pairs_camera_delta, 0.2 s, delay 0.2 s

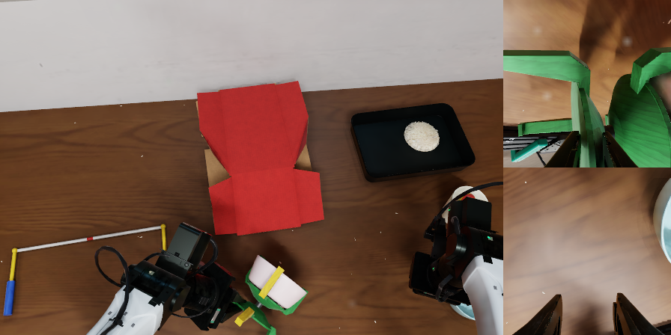R 331 226 769, 5 45 89, 95 25 -18, 32. L -23 254 762, 62 39 68, 47 -88 7, 14. Camera 896, -1 -47 -88

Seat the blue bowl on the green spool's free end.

R: position x=+57 y=-18 z=+23 rotation rx=-3.9 ry=+6.1 rz=+0.4 grip=+1 | L: position x=-3 y=+2 z=+11 rotation rx=-4.2 ry=-9.7 rz=-11.2 grip=-14
